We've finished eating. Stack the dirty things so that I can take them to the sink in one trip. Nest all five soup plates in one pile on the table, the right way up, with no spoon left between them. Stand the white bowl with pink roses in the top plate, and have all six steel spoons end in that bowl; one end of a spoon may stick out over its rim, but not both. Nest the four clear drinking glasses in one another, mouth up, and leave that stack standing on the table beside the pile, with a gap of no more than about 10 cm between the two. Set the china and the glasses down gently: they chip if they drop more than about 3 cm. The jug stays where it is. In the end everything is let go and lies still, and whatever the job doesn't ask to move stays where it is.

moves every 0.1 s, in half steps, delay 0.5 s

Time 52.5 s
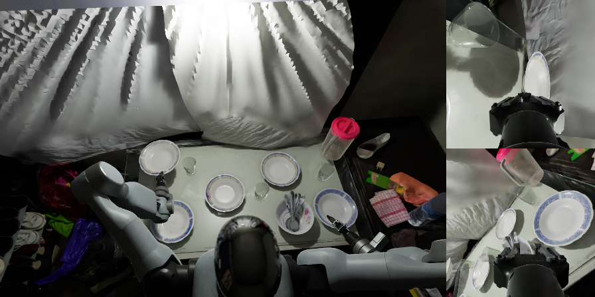C558 R616800348475558578561571466032e637669276 L419804408484553583490415552003e403679335

R524538489500522514500 L628488446501536498498
R511516498500510507500 L626488447501534498498
R502508497 L627488448501534498498
Re494506468 L613506456501532498498
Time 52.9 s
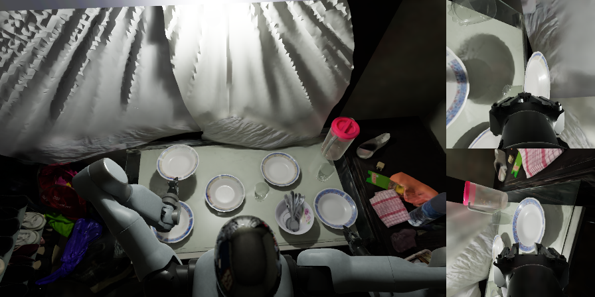C558 R633814339491555583518583447035e644683273 L442799397502555583502417555003e408673336

Re492508460 L599522463501528498498
L568548479503520499498
L549564493506514499498
R498504499e494510465 L523556505504506500498
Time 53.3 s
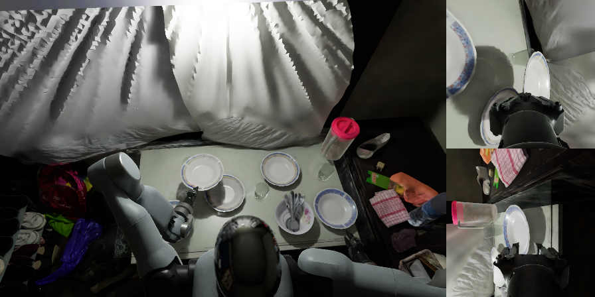C558 R637821337496555584503584445035e646691262 L467799384523557579516418555003e417675342

Re489512453 L513534513506504499497
R504498500 L505508518507502497498
L502494515506500499498
L502486515506500499498
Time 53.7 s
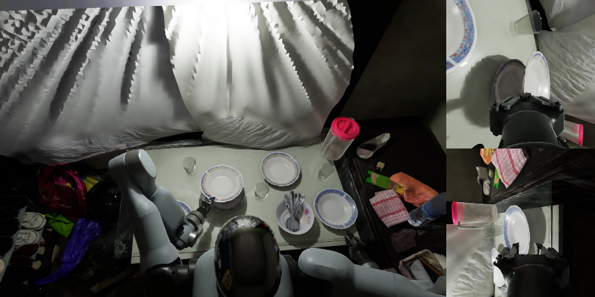C558 R637821337497555583503584445035e645692257 L485809375537559572526419553003e425685351

L504486517506500499498
L505486515506500499498
L504484517506500499497
L501488513
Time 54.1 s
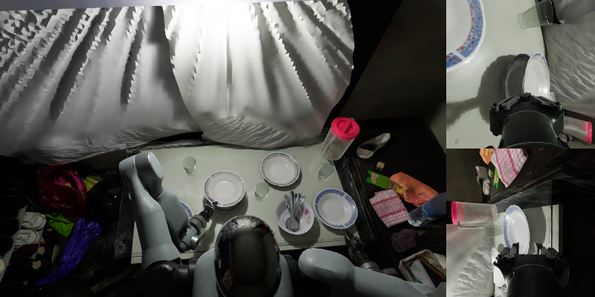C558 R637821337496555583503584445035e644693254 L487817374538559571527420553003e427695356

L500494507
L501498503
hold
hold
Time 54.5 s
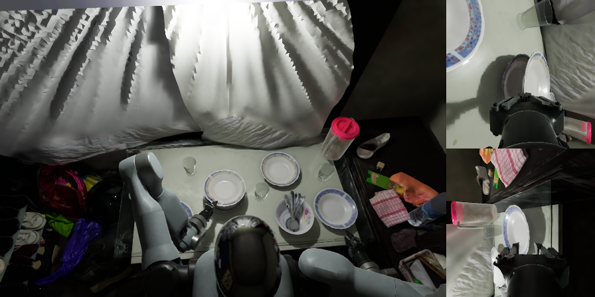C558 R637821337496555583503583445035e644693253 L487817374538559571527419552003e427695356

hold
L500518500
L500536500
L500550500
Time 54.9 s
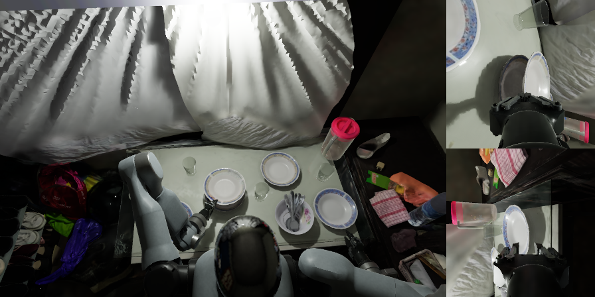C558 R637821337496555583503583445035e644693252 L487815376538558572527418551003e427695356

L502554501
L501542503e492550505
L501524503e488532500
L498512503500500500514
L498508499500500500512
L498504499500498500509
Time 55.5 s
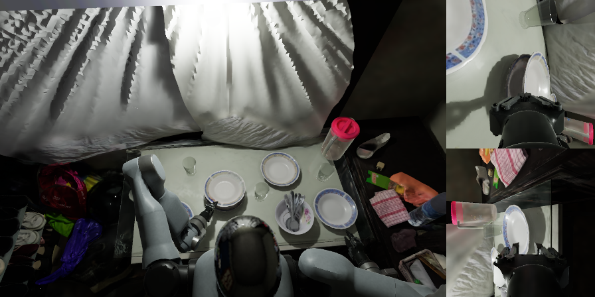C558 R637821337496555583503583445035e644693252 L487823376538558572527418551003e428702358

L497502498
hold
hold
hold
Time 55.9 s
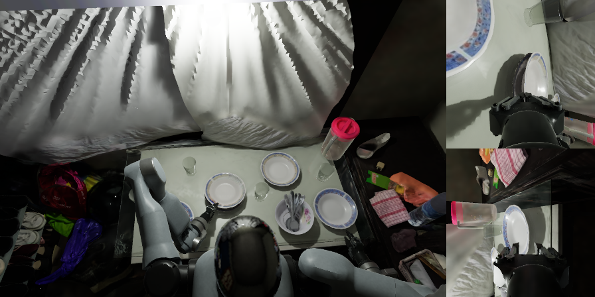C558 R637821337496555583503583445035e644693252 L488827376539557572527418550008e427708358

R499512509 L489488484
R499524521 L481476467
R495540542 L465454447497498498500
R495550553e519562522 L453436435492496495500
R495542553503498499493e515558514 L441434496472480477500
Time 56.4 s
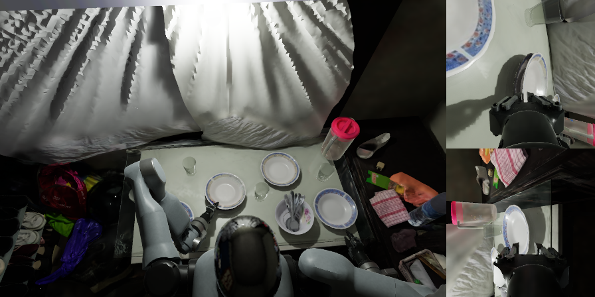C558 R637821337496555583503583445035e644693253 L488828376538557573526418551014e426708358

R499530551503500499493 L436438561455464462500e434314399
R499522535500500500492 L430430600456460461500
R495512523 L424434598455458460500
R501508510500500500472e498516485 L410442583455458460500
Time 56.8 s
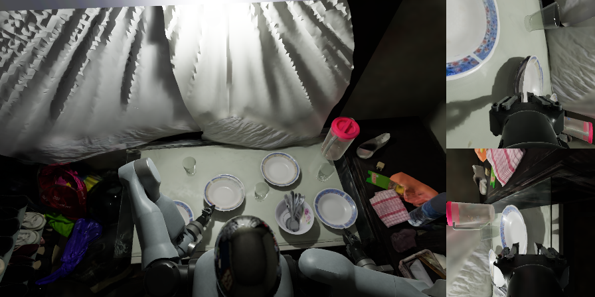C558 R637827342497556583502583444035e647699256 L482821369538557572525418552014e422702354

R498504506500500500473e495516471 L400450565456458461500
R502498504503502499484 L382468537455458460509
R499504497 L374478515455458460509
R507486497e485502453 L360490497454456461513
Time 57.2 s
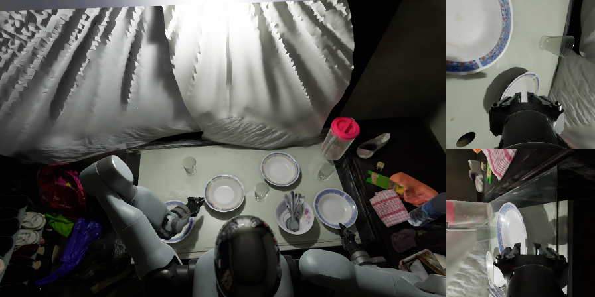C558 R636833350496555584503584445029e649707260 L471811375538569562495435576014e411674338

R514466500502500501500e475496427 L359494487452458460509e443532445
R516432505506500502498 L366508470452458460510
R509406515510500499498 L374514463454456461506
R503422514508500498498 L395530441452456460505
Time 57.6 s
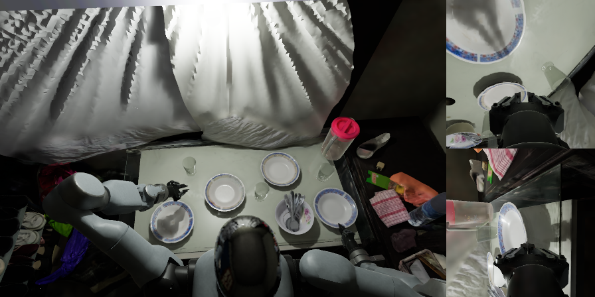C558 R636833352496554584503584446003e648709256 L450802385546577545450481584018e399662315

R499450509e471494449 L407542427451458462500
R498474506e477510457 L424554407447458460500
R501482510 L433560401450458459500
R497490508 L443562400452462463500
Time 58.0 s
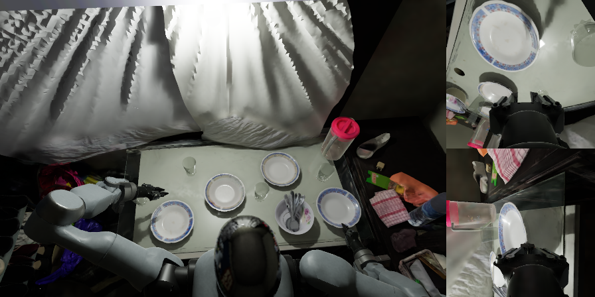C558 R639825351495554584503584446003e644707245 L425802378558575532428529563031e387669305

R496494502e489518479 L445558406455464467500
R498494503e487522473 L459536441472474477500
R498494506 L471524463482484487500
R497496505 L488508490493494493500
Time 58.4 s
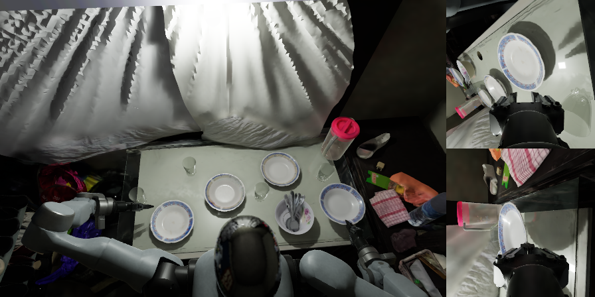C558 R639817352496552585504585448003e638705235 L410810361572565525430569522035e379682301

L495504497
L498496503
hold
hold
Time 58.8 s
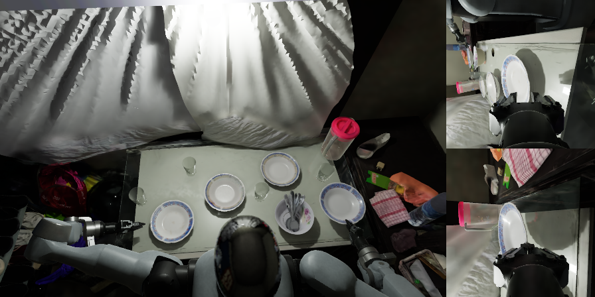C558 R639817352496552585504585448003e637706232 L402820345579556525445583488035e372696298

hold
hold
hold
R496480500
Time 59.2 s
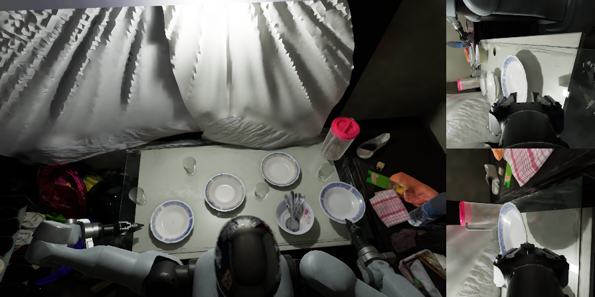C558 R639816353496551586504586449003e637707232 L400821343580554525448584484035e372699296

R493460500500498500498
R477428507502494501498
R463408510500492500498e458466454
R434416518501488498498e464472463
R417434523501486498498
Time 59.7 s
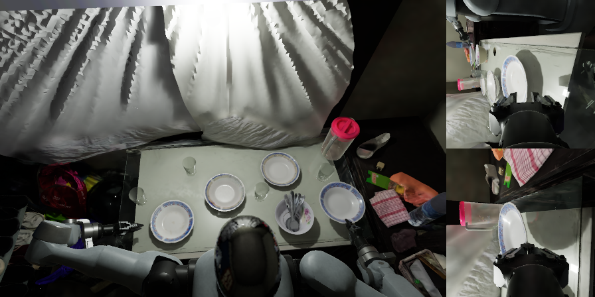C558 R638816353496552586504586449003e636706231 L400821343580554525448584484035e372699296

R390464525500480500498
R378480529500478500498
R365494531497478501498
R362496531498476499498
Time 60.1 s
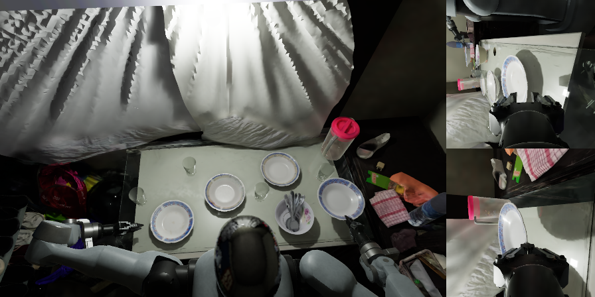C558 R632802353492552585506585448003e631701225 L400821343580554525448584484035e372699296

R359496529500476500498
R360496527499476502498
R358496526499476502498e558522596
R360496530500476500498e560528616
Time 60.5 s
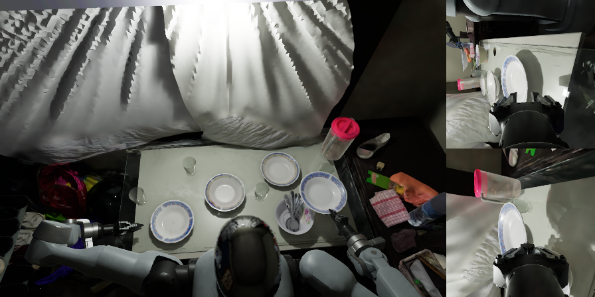C558 R611796358481553583513585448003e631700226 L400821343580554525448584484035e372699296

R358498526497474501498
R360496527497476501498
R360492530500476500498
R358492526500474500498
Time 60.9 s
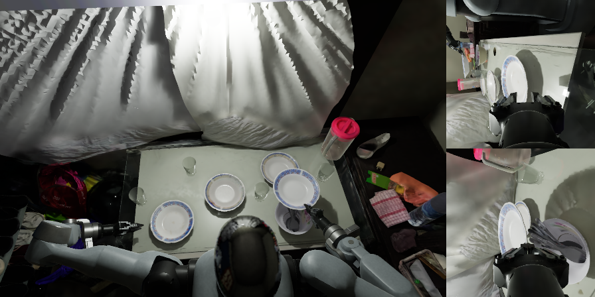C558 R584796364469554578522584450003e640705239 L400821343580554525448584484035e372699296

R360494527499474502498
R361494528500476500498
R375506530501478498498
R380516526500478500498e459572625
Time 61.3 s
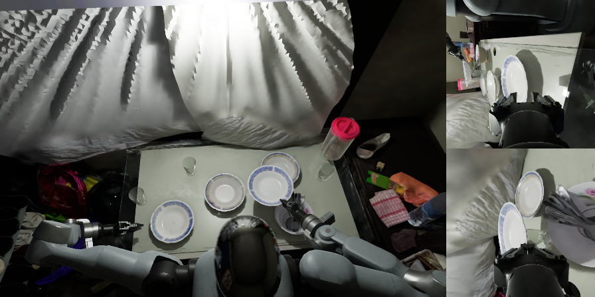C558 R557797370458556571530583452003e650713265 L400821343580554525448584484035e372699296

R410552523500484500498e458586585
R430578517501490503498
R461604509497494501498
R482608505
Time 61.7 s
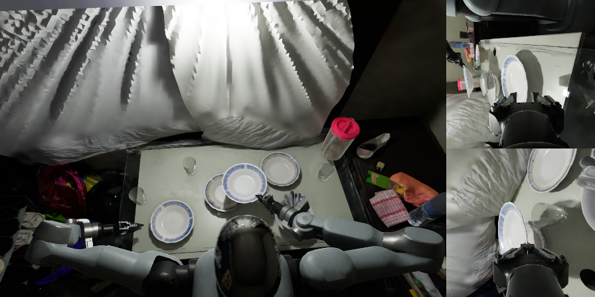C558 R529796375447557562538582457003e649723298 L400821343580554525448584484035e372699296

R497592501e483560497
R499570497e488554485
R499540502
R498524503
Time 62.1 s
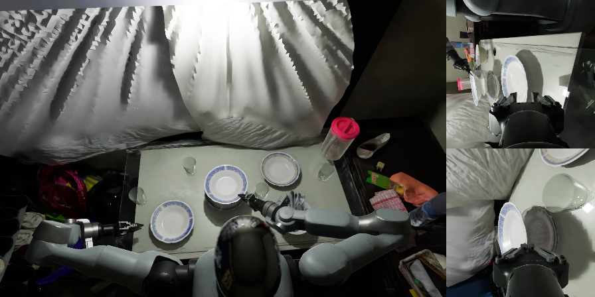C558 R513805379440557557542582462003e642735316 L400821343580554525448584484035e372699296

R498510503500500500514
R499504502500500500512
R497502501500500500510e501510491
Re500510493
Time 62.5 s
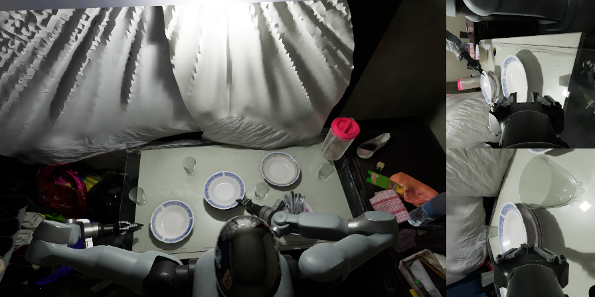C558 R511822379440557555543582462003e638746318 L400821343580554525448584484035e372699296

hold
hold
hold
R512488489 L511512505
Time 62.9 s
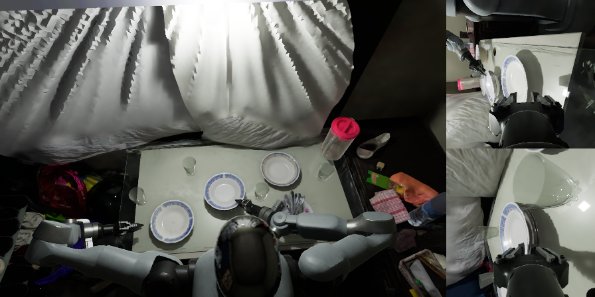C558 R511825379440558555543582461013e637747318 L400821343580554525448584484035e372699296

R526476478 L522524507
R549452460504496498500 L540540508
R565432449506494494500 L552550511
R559414492523478479500 L554542513501498498493
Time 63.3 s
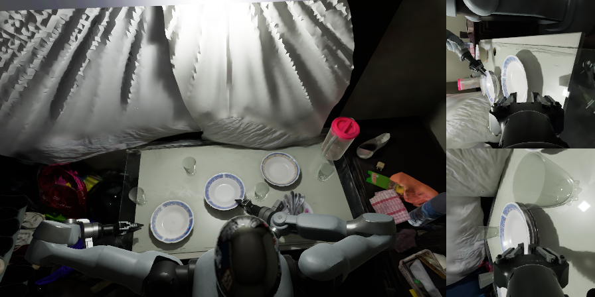C558 R510825379440558555543582461014e637748317 L400821343580554525448584484035e372699296

R544406539542462463500e528438449 L547532511501498498493
R548404573553456458500e519452458 L533520507500500500493
R553410574551456457500 L523512505
R570426577552458455500 L513506501498500499472
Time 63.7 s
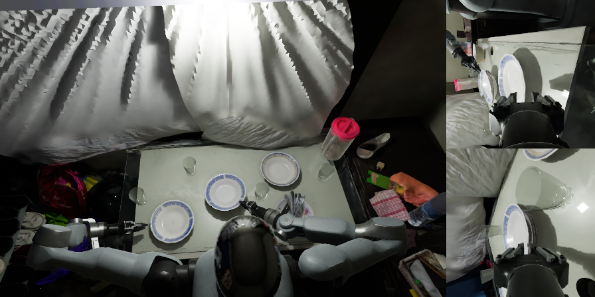C558 R517819374440558555545582463014e643741310 L405827345580555525447583484035e370703294

R576436574555456454500 L507504500498500499473
R591456569552458455506 L501502498500500500484
R599468567552458455506 L498504496
R613484564550460454509 L499486494498500499500e502486504
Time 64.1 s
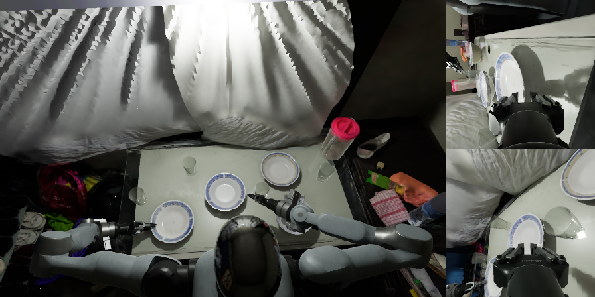C558 R526801380438557554570572504014e649729299 L413833348580555526447584484027e369709291

R621494562550460454507 L500470493499500497500e505472508
R626502558549460455509 L517448506500498496497
R626504558549460455506 L538432519502496494497
R618516549550460454507 L535446515
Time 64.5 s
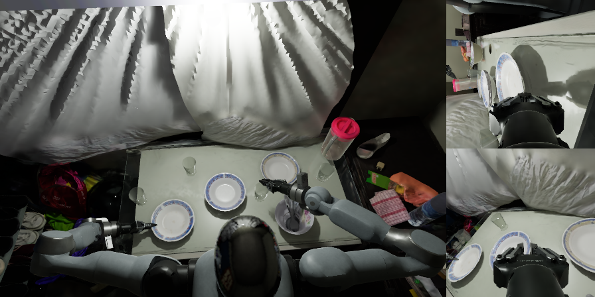C558 R538790391438556555578541547016e651723292 L415832349580554526448584485004e369710291

R609526538552458455505 L526468504501498498497
R594548519549458455505 L514484500
R587568508548460454500 L509492501
R569586492548458454500 L503496502
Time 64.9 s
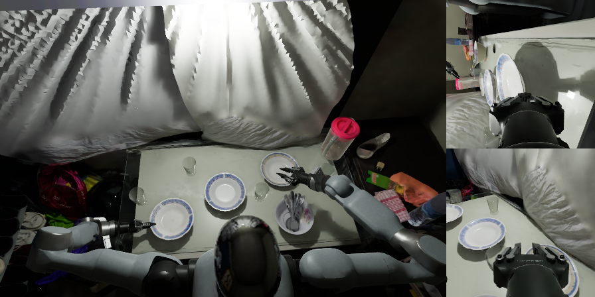C558 R563788403438556555557485580027e652720287 L416825349580553527450585484003e370703294

R561600479547458456500 L503496502
R547604471542460460500 L502498501
R539602468538464462500e497526508 L503496502
R526574474525476476500e498524503 L502496504
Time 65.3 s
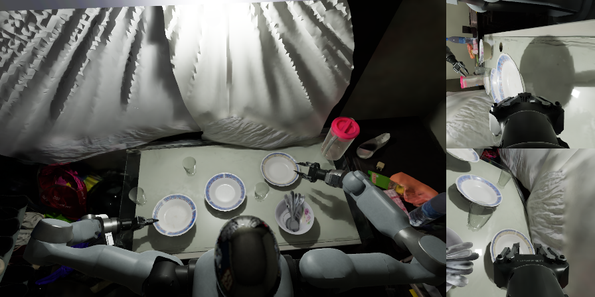C558 R581793410438554557522443579033e652720286 L419820350580552528450585483003e372696297

R516548482515488488500 L501498503
R510520495509494494500
R504508498
hold
